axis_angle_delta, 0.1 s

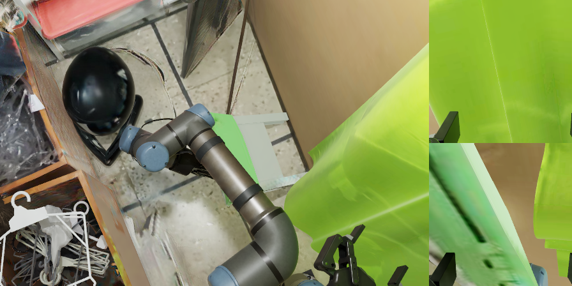R 421 -105 272, -57 -68 -46, -29 -35 89, 88. L 128 -240 942, 43 -84 -33, -90 -41 -15, 88. Camera 207 18 1808, 20 -9 -98, -39 -92 0

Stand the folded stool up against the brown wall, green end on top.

right position: 0.0 -0.6 0.8; rotation: 0.54 -0.84 0.04 0.1; gripper: 8.7
left position: 0.0 0.0 0.0
